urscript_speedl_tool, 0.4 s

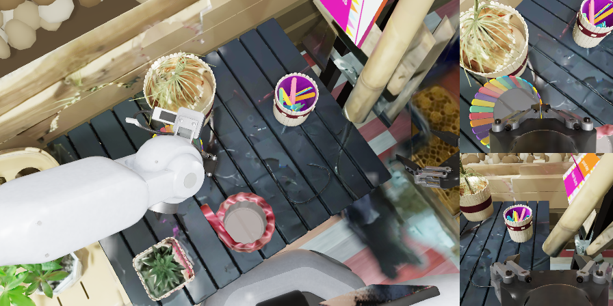R 363 835 259, -47 60 65, 82 3 57, 90. L -58 884 247, 11 94 33, 95 0 -31, 3. Camera 1036, 0 96 28, 100 0 0

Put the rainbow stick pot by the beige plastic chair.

speedl(in_tool([0.000, 0.000, 0.000, 0.00, 0.00, 0.00]), a=5) # right
rq_move(0) # right
speedl(in_tool([-0.029, -0.130, -0.006, -0.01, 0.00, 0.00]), a=5) # left
rq_move(255) # left
